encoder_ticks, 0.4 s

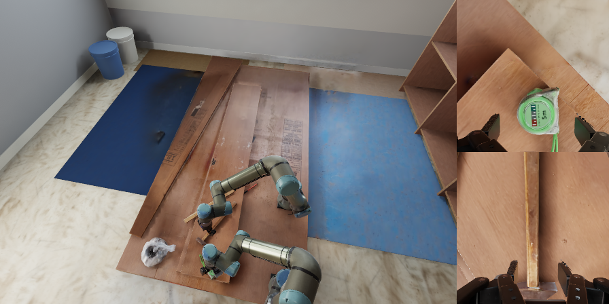R joints 116 -65 93 -118 -90 -36, 503 93 94, 0 0 -100, -89 46 0, 51. L joints 72 -94 129 -125 -91 28, 413 301 92, 0 0 -100, 71 70 0, 88. Camera 239 687 1669, 13 -62 -77, -98 -21 0
3369,1310,3106,700,1019,1642,51,2863,980,3510,625,1017,2364,88

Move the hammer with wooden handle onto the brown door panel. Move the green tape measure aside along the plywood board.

3369,1332,3114,668,1018,1635,52,2863,1012,3527,573,1017,2352,87
